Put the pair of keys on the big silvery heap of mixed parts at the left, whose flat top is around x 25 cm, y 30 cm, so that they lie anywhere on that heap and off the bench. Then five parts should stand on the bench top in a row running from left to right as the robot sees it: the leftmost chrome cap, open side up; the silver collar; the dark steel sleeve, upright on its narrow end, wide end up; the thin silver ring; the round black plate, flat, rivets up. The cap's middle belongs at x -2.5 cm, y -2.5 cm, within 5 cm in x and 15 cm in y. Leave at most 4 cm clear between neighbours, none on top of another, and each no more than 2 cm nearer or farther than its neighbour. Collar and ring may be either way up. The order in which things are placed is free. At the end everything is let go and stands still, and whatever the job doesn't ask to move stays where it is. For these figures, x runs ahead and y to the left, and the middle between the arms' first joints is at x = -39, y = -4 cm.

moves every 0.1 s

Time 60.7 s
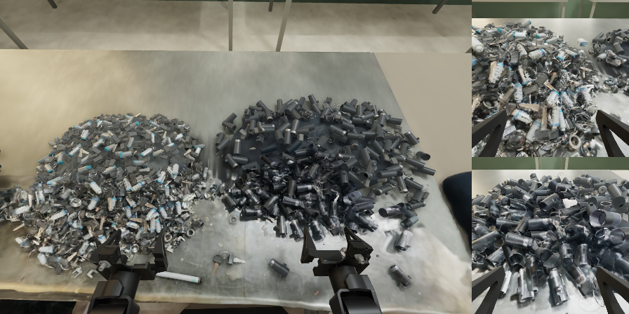C563 R559639273499538593600501501099e571635153 L445637272500535594600499501099e435635151

L508502498497506504500
L514502497494512507500
L518500496494516509494
L517497496495516510494
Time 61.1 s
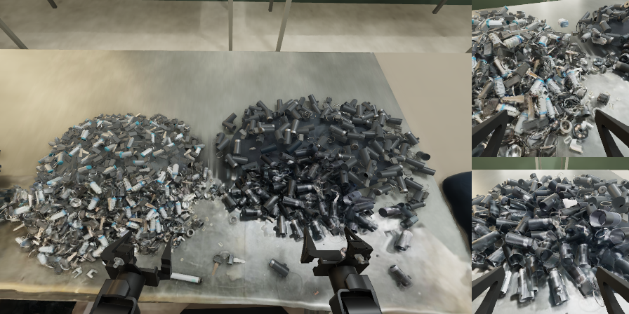C563 R559639273499538593600501501099e571635153 L451641269511546588599507485095e430633152

L519493498496516509494
L521492500496516508500
L520493499496515509495
L519494499496515509500
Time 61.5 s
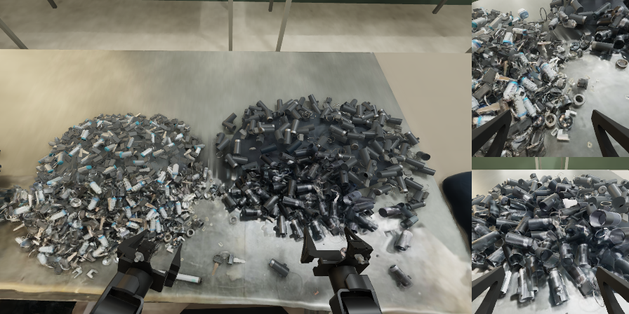C563 R559639273499538593600501501099e571635153 L459643268523556579592516463088e423631158

L520494498495516508495
L519494499495516508500
L518495499495516509495
L519498498495516509500
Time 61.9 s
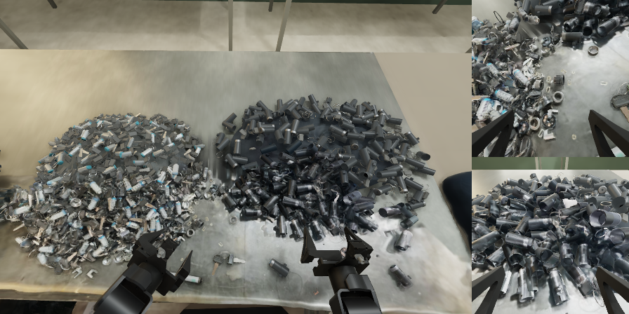C563 R559639273499538593600501501099e571635153 L467642266532567567579521442082e417629166

L518500498495515509495
L517502498493515509500
L517505498492515509495
L515504500493515509500
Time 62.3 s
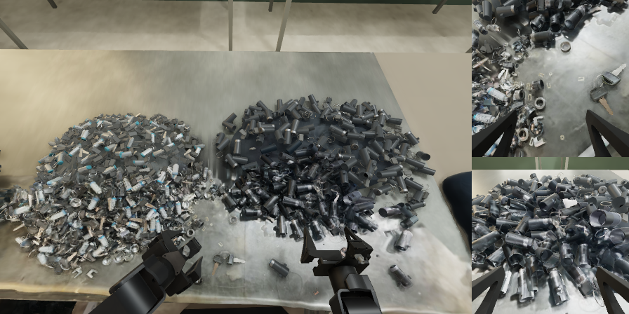C563 R559639273499538593600501501099e571635153 L476642264537577552561522424076e415626177

L516505499493515509495
L515506498493515510500
L515506498493515509495
L516505499493514509500
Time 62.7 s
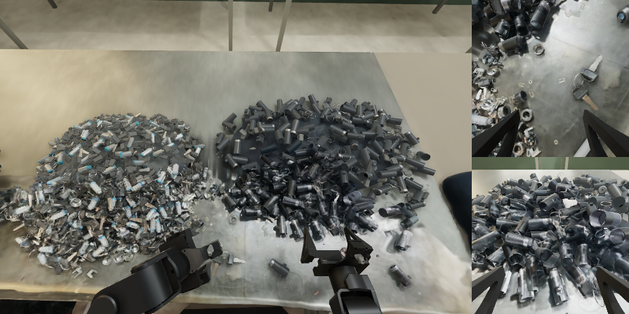C563 R559639273499538593600501501099e571635153 L483644262536586536540520411070e415623189

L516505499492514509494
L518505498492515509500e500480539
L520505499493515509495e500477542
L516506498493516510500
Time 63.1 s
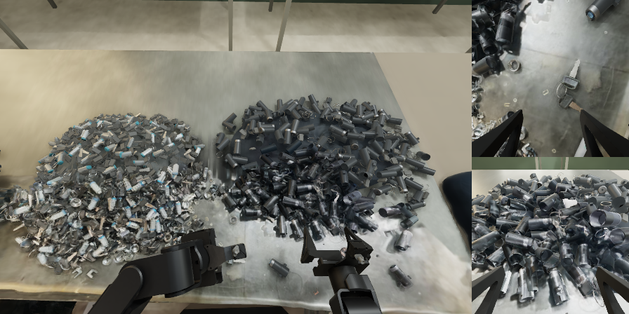C563 R559639273499538593600501501099e571635153 L491645260532593519518514403063e417616204

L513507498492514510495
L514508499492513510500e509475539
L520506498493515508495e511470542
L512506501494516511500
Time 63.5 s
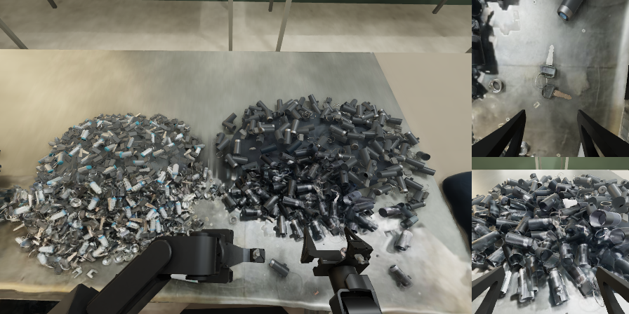C563 R559639273499538593600501501099e571635153 L497647259523597503495505400056e420608217

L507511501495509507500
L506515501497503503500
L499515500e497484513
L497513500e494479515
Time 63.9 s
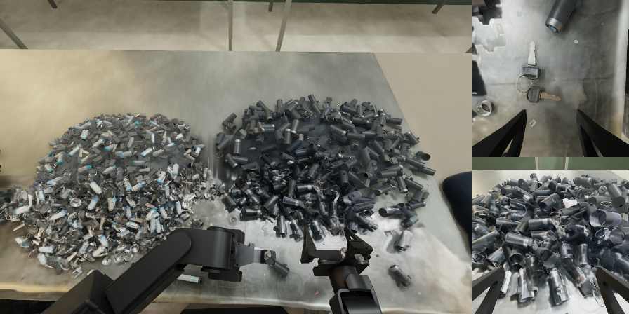C563 R559639273499538593600501501099e571635153 L502652257521598498489500401055e424604223

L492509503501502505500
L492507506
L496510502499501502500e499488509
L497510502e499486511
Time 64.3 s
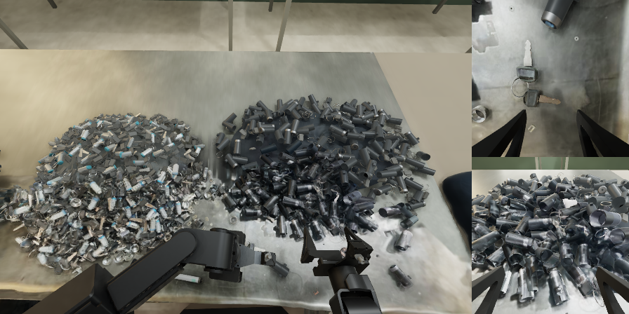C563 R559639273499538593600501501099e571635153 L502655257520598497487500401055e423600226

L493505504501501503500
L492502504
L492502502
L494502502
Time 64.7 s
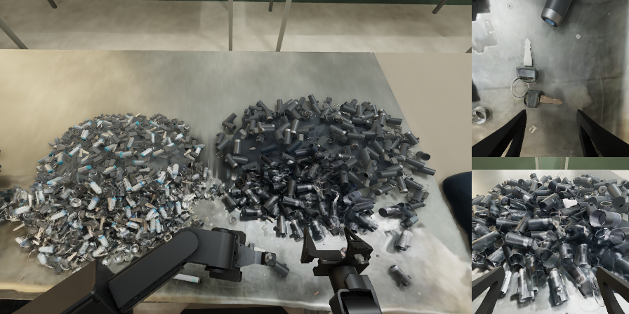C563 R559639273499538593600501501099e571635153 L502655258519598498486500401055e423598228

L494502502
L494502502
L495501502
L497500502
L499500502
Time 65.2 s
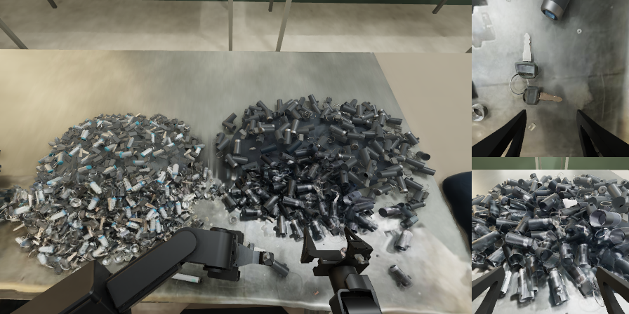C563 R559639273499538593600501501099e571635153 L501656258518598498487500401055e423598228

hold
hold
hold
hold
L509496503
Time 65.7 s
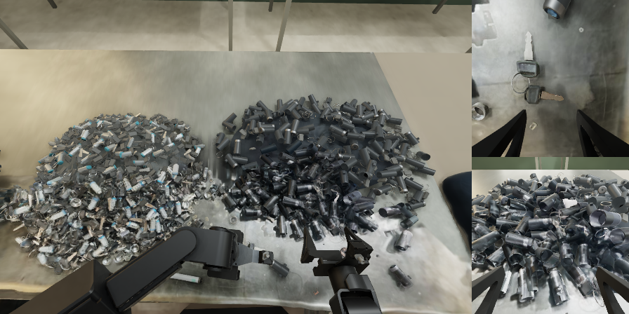C563 R559639273499538593600501501099e571635153 L500656258517598498487500401055e423597228

L517493506
L524491508
L530490505e523486518
L525492503e519483518
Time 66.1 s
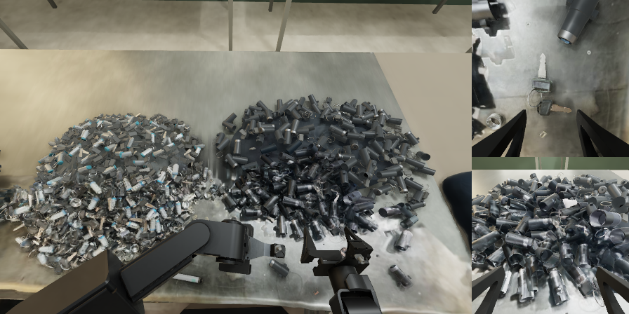C563 R559639273499538593600501501099e571635153 L507653261518598498488500401055e428595232

L514494506
L511497502499500500500
L511503498
L509506498e509494506
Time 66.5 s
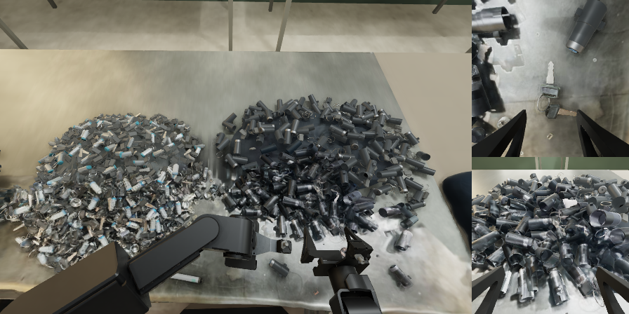C563 R559639273499538593600501501099e571635153 L510652263517598498488500401055e431591235

L508507499e508493506
L506506500
L508505500
L509507499
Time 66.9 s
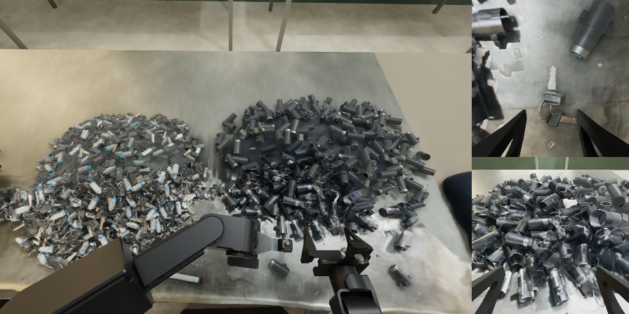C563 R559639273499538593600501501099e571635153 L511655264517598498489500401055e433590237

L507505498
L505503497
L504502497e504498502
L504502497e504498502
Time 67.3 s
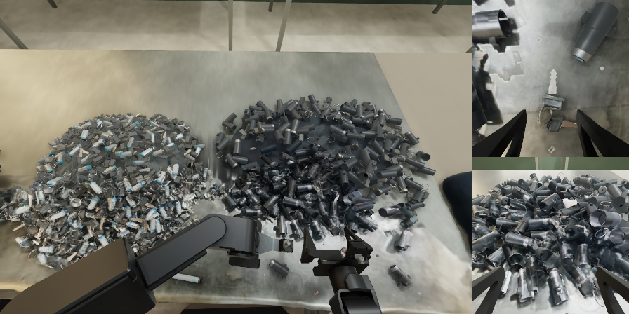C563 R559639273499538593600501501099e571635153 L512656264517598497488499401055e434590237

L503500498
L504498499
L504498499
L503498500
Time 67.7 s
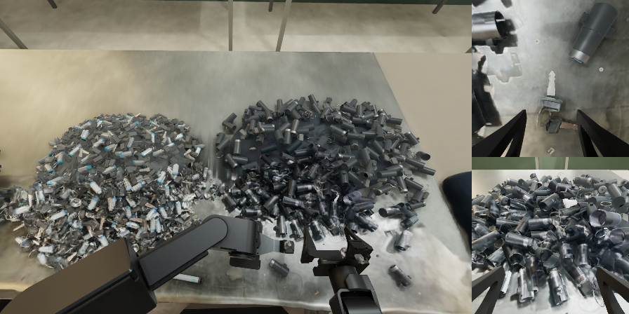C563 R559639273499538593600501501099e571635153 L512656263517599497488500401055e435590237

L502499500
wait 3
L500503499
L500506499
L499507499
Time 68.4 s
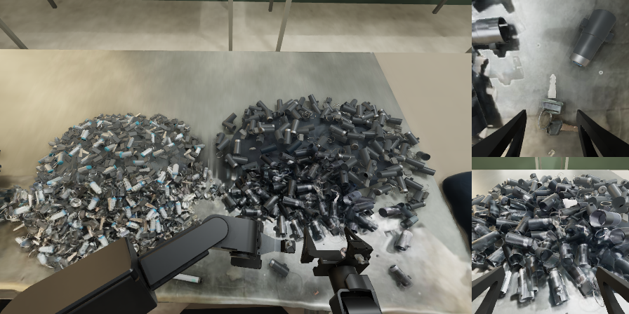C563 R559639273499538593600501501099e571635153 L513656263518598497488500401055e435590238

L498510499
L498512498
L497512498
L497511498
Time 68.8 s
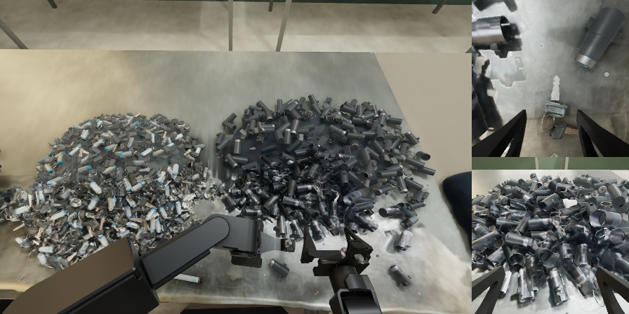C563 R559639273499538593600501501099e571635153 L513657264518598498488501401055e436590238

L497513497
L497513495
L497514494
L497515493
